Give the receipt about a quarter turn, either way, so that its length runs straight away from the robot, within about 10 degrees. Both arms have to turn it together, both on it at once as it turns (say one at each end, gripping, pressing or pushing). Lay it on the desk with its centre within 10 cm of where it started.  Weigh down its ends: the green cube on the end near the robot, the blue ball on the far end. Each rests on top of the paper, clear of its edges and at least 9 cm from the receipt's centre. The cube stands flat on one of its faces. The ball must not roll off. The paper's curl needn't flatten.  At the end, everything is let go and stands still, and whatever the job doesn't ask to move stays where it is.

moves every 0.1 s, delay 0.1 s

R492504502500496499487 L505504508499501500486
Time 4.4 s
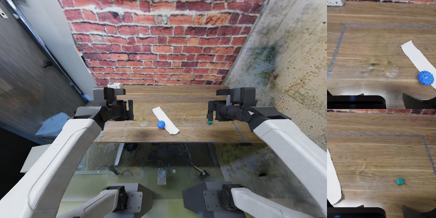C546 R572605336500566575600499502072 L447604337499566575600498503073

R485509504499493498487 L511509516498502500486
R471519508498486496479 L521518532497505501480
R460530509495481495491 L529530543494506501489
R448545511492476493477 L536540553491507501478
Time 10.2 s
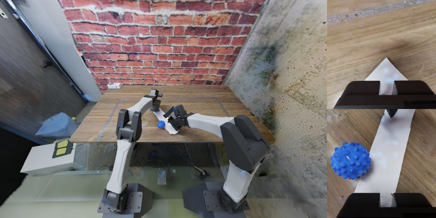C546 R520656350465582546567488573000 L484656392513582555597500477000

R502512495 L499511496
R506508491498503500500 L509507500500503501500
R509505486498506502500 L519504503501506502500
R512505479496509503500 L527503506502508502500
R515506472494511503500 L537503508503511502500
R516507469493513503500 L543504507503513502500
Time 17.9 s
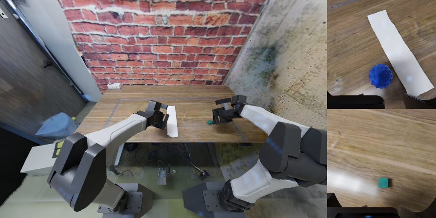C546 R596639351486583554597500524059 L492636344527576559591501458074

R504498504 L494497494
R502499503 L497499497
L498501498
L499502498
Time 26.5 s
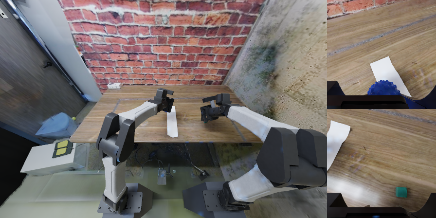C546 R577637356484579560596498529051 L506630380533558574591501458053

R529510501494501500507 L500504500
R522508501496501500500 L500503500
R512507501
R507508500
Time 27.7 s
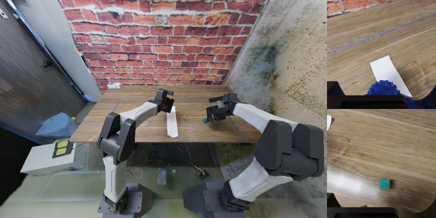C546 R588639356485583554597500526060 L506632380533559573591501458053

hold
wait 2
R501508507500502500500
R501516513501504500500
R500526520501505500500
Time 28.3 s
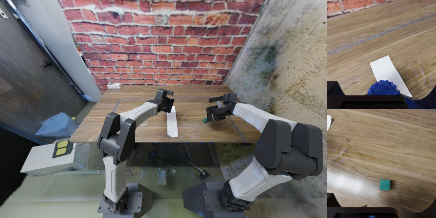C546 R588640357485582555597500526060 L506632380533559573591501458053

R498532521500505500500
R496532517498504500500
R495527516498503499500
R493516514
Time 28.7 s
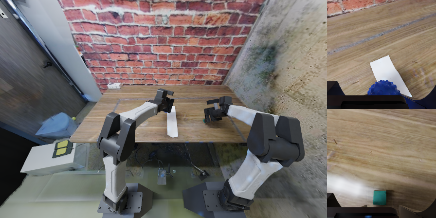C546 R589651363486582555597501523060 L506632380533559573591501458053

R494509514502502499500
R496504509502502499500
R497502506
R496501503
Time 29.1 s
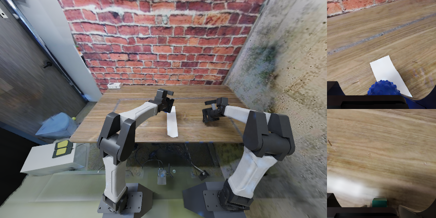C546 R588655366486582555597501523060 L506632380533559573591501458053

R496500503
R497500503
R497500503
R497500502
R498500501
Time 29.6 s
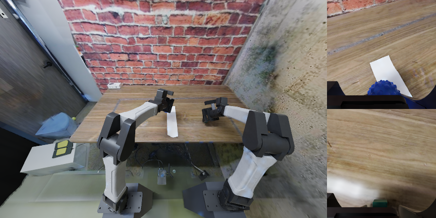C546 R587655367487582556598501522060 L506632380533559573591501458053

hold
hold
hold
hold
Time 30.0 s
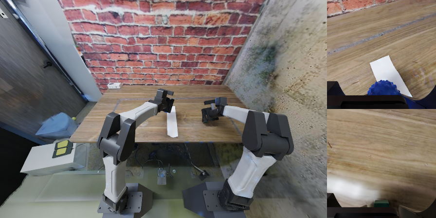C546 R587655367487582556598500521060 L506632380533559573591501458053

R500500500500500500460
R500500500500500500460
R500500500500500500471
R500500500500500500492
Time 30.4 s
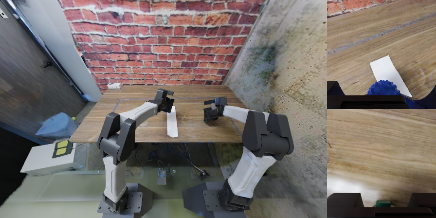C546 R587655367488582556598500521024 L506632380533559573591501458053

R500500500500500500494
R500500500500500500494
R500500500500500500494
R500492501502500500504
R500485502503500500500
R500472504507500499500
R500459506510500499500
R501453506511500498500
R501450506512500498500
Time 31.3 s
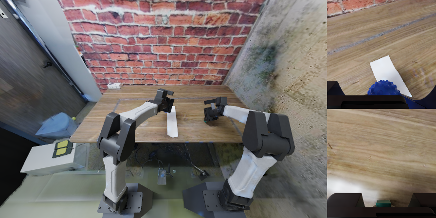C546 R587652367488581557598500521023 L506632380533559573591501458053

R500460504509500499500
R500471503506500499500
R500478501505500500500
R500481500504500500500
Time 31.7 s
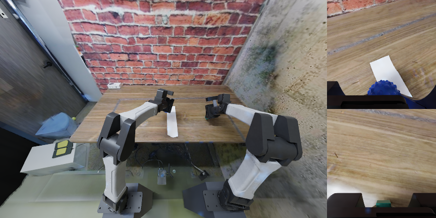C546 R587646369489578562598497521023 L506632380533559573591501458053

R500481499504500500500
R500481499504500500500
R499483499503500500500
R499489499
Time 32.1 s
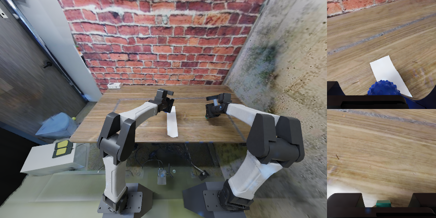C546 R587643369489576564598497521023 L506632380533559573591501458053

R500497499
hold
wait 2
R490501497500498500490 L502501504
R480500494500497500490 L504501509500501500500
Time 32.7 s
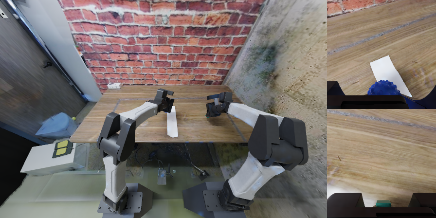C546 R587641369489576565598496520023 L506631380533559574591501458053

R461500486500494501490 L508503515501502499500
R447501479500493501490 L511506518
R437506472499492501490 L514508521500503500500
R433509469498493501490 L516508523500504500500
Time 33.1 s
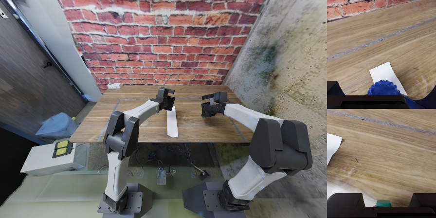C546 R574638366483573566596497528023 L509631386534557575591501458053

R433510468497493501490 L516509523500505500500
R435510468497494500490 L515510522500505500500
R440510471498495500490 L514513519499505500500
R444510471498496500490 L513516517498504500500
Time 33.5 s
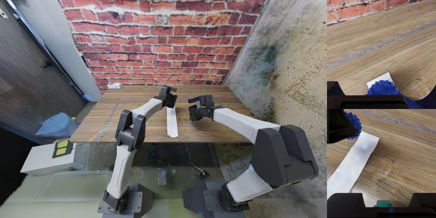C546 R549637358473573563591499541022 L514634395537556575589501455053

R450511473497497499490 L511518513498504500500
R453512474497497499490 L509520511497503501500
R459515477497497498490 L506522506496503501500
R463518479497498498490 L505522504497503501500
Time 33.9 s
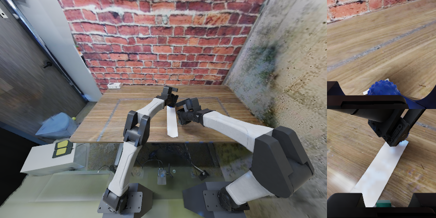C546 R529637351466573560587500549022 L518639401538556573588500453053

R470525482495499497490 L503522500496503502500
R475532484494499496490 L502521498496502502500
R486541489492500494490 L501518497496502502500
R495546492491501493490 L501517497497501501500
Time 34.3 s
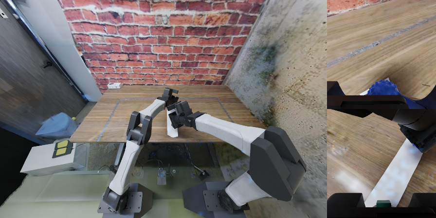C546 R517639345464574557585501553022 L518645402539559571588500452053

R501543496492502493490 L501515497497501501500
R503538497493502494490 L500515497497501501500
R503532497494501495490 L500514497497501501500
R502528498495501495490 L500513497497501501500
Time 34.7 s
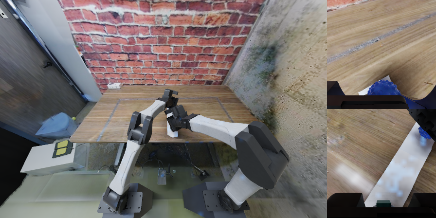C546 R516648343467579551585501553022 L518648401538561570588500452053

R502523499497501496490 L501510498
R501519499498501497490 L501507498
R501516499498501497490 L500505497
R502517498497500497490 L500505497
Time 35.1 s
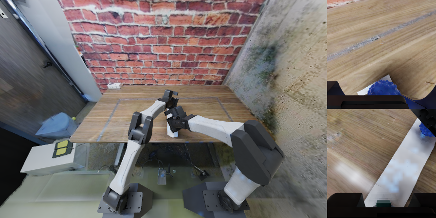C546 R516650343468580551585501552022 L518649401538561569588500452053

R502517498497500497490 L500505497
R502516498497500497490 L500505497
R501514498498500497490 L500505497
R501508499 L500504498
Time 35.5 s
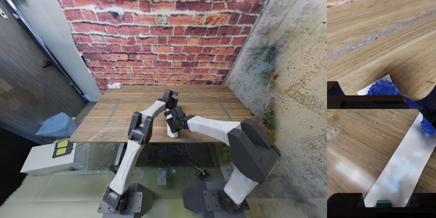C546 R516653343470582549585500552022 L518650401538562569588499452053

R501503500 L500504498
R501503499 L500504499
R501502499 L500504499
R501502499 L500503499
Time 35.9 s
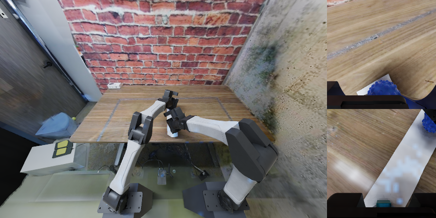C546 R516653343470582549585500552022 L519650401538562568587499452053

R501502499
R501502499
R501502499
R501502499
R501502499
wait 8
R501501499500500500520 L499501500500500500521
R501501499500500500520 L499500500500500500521
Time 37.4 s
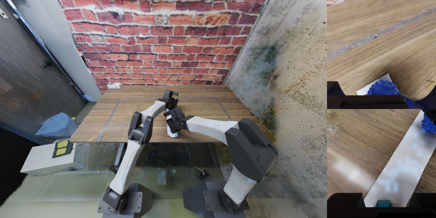C546 R516654343470582549585499552024 L519650401538562568587499451057

R501501498499500500515 L500501500500500500513
hold
hold
hold
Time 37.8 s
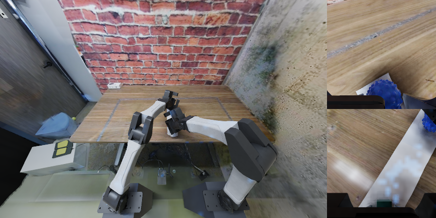C546 R517654343471582549585499552041 L518651401538563568587499451074

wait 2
R499492500502500501500 L498492497502500500500
R499485501503500502500 L496484493503500499500
R499472501506500504500 L492470487504500498500
R500459501509500506500 L491445485508500497500
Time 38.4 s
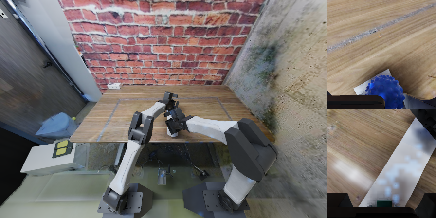C546 R517654343471582549585499552041 L518655399538564567587499451074

R509445501509503506500 L485426478510499496500
R519437502508505506500 L479416475511498495500
R535442501504509503500 L466418467507496496500
R548446504501513501500 L454425464504494498500
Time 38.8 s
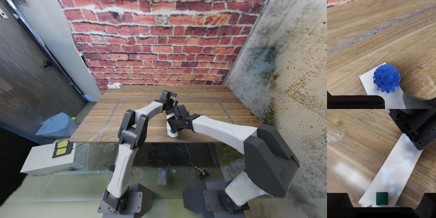C546 R521643340470581551586499550041 L513642390539561569587500451074

R546449507501513501500 L451439464501494499500
R538449511504512502500 L454451466499494500500
R527454511506509503500 L467464473499496500500
R519461510506506503500 L477471479500497500500
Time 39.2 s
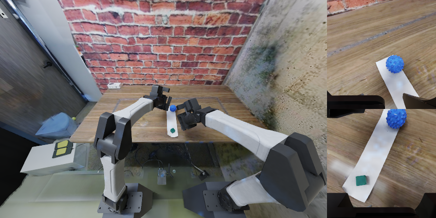C546 R536635338480585548592499539041 L499627379533563570590500457074

R510468510507504503500 L488478487
R504473510507502503500 L493481491
R501474509507501503500 L495482494503499499500
R500474509507501503500 L495482494503499499500
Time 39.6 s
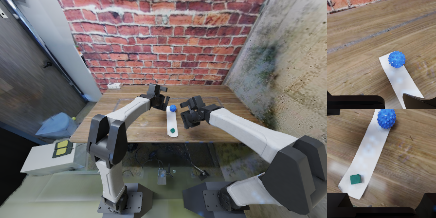C546 R540633338482586548593499535041 L496625377532565569591499458074

R500474509507501503500 L495482494503499499500
R500474510508501503500 L495481495503499499500
R500478508507501503500 L496482497504499498500
R500486505504501502500 L496487499503500499500
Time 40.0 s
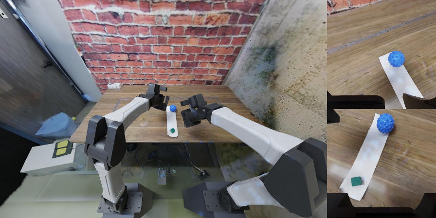C546 R540629339481584552594499535041 L495622375532564570591500458074

R500495503 L498496500
hold
R500503500 L501503501
R500503500 L501503501
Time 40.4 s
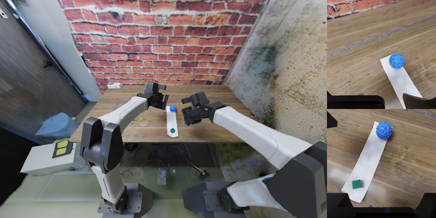C546 R540626340481582554594499534041 L494619375532562571591500459074

R500502500 L501503500
R500502500 L501503500
R500503500 L501503500
R500502500 L501502501
R500502499 L500502501
R500502500
R500502500 L500502501
R500502499
R500502499
R500502500
R500502499
R500502499
R500502499
R500502500 L507507504
R500502500 L513513507
L525523512500500499500
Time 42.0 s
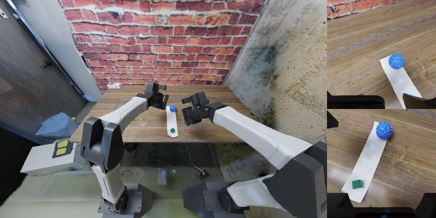C546 R540626340481582554594499534041 L494620376533562572591500458074

L533529515
L542531515501501499500
L544528516
L538519516503499498500
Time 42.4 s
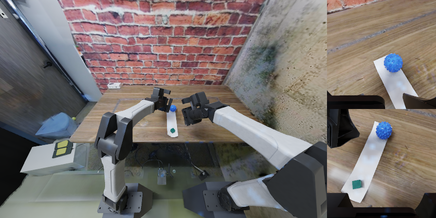C546 R540626340481582554594499534041 L503633380535562570590500456074

L532512516503498498500
L524505513503498498500
L520501512503498498500
L514496508503498499500
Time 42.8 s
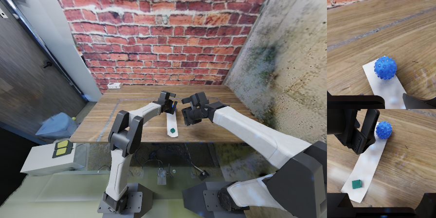C546 R540626340481582554594499534041 L511640384536562570589500455074

L511493506502498499500
L510492504502498499500
L509492504502498498500
L509494502
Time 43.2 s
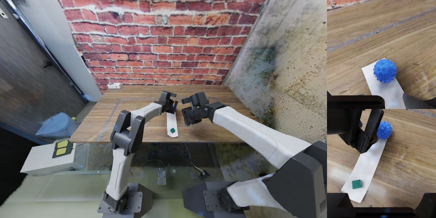C546 R540626340481582554594499534041 L512640385535561571590500456074

L509494502
L508495502
L505497501
hold
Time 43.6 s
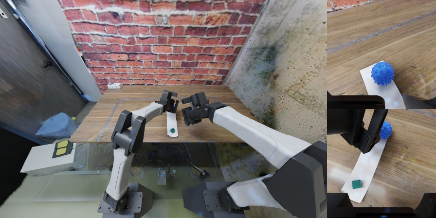C546 R540626340481582554594499534041 L515639385535560572590499456074

hold
hold
hold
hold
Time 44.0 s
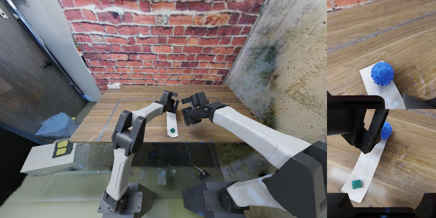C546 R540626340481582554594499534041 L515639385535560572590499457074

hold
L503506508499501501500
L507512515
L509521521498501502500
L510528522497501503500
L509528521497501503500
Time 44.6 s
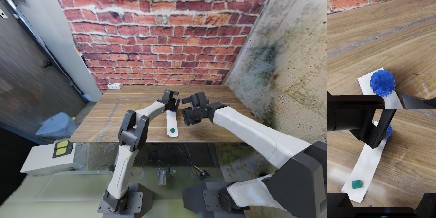C546 R540626340481582554594499534041 L518642392535559573590499457074

L508523519
L506514514
L504508510
L501504505
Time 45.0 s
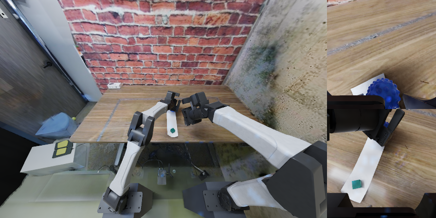C546 R540626340481582554594499534041 L521650398534561571590499457074

L499503501
L498504499
L498505498
L498505498
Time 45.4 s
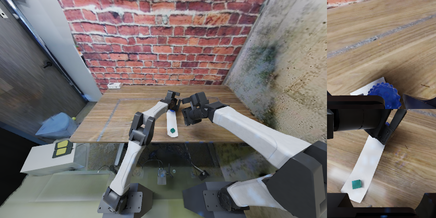C546 R540626340481582554594499534041 L522649400535560572590499457074

L498506497
L498505498
L498504498
L499503499
